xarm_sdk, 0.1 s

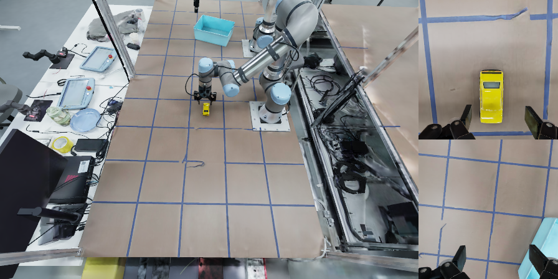R 524 -241 369, 9 2 -100, 12 -99 -1, 87. L 443 334 81, 0 0 -100, 100 -4 0, 74. Camera 436 1123 1016, -2 -48 -88, -100 -1 3
right.set_servo_cartesian([523.7, -241.1, 369.3, -179.4, -5.4, 7.1])
right.set_gripper_position(845)
left.set_servo_cartesian([443.4, 334.0, 80.7, -179.9, 0.0, 87.4])
left.set_gripper_position(723)

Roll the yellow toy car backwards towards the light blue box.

left.set_servo_cartesian([435.1, 333.8, 41.0, -179.9, 0.0, 87.5])
left.set_gripper_position(724)
